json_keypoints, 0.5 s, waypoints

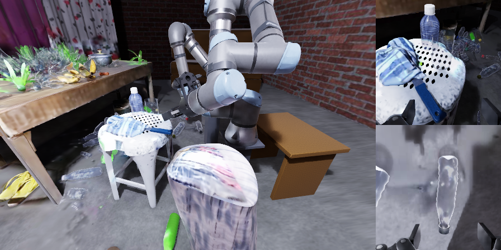R 100 -478 159, -38 2 -92, -92 0 38, 78. L 321 262 518, 41 -74 -53, -85 -52 8, 87. Camera 353 847 778, -13 -87 -47, -99 15 0
{"right": {"points": [146.1, -480.7, 269.8, 144.9, -477.6, 140.3, 54.9, -477.9, 177.8]}, "left": {"points": [271.8, 351.3, 581.7, 275.5, 234.3, 522.1, 366.4, 290.2, 513.9]}}

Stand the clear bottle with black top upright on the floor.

{"right": {"points": [105.1, -483.6, 192.1, 103.4, -483.8, 62.7, 14.0, -476.8, 100.4]}, "left": {"points": [256.2, 374.3, 586.8, 257.8, 258.8, 524.1, 347.9, 316.4, 512.5]}}
